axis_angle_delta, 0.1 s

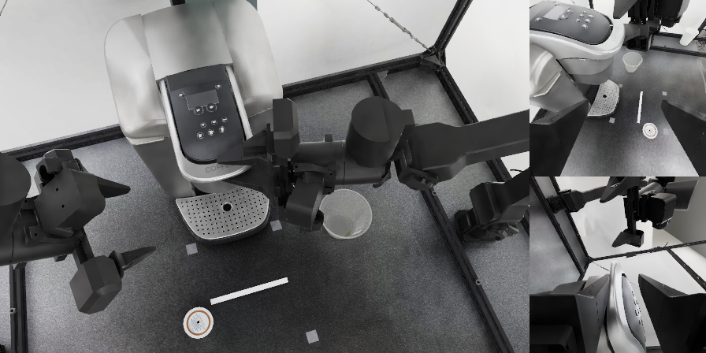R 105 -13 320, 26 97 -6, 19 1 98, 34. L 73 119 307, 16 -74 -65, -98 -21 0, 86. Camera -145 11 813, 41 -12 -90, -28 -96 0

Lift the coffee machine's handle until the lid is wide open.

right position: 0.3 0.0 1.3; rotation: 0.07 1.00 -0.01 5.9; gripper: 3.4
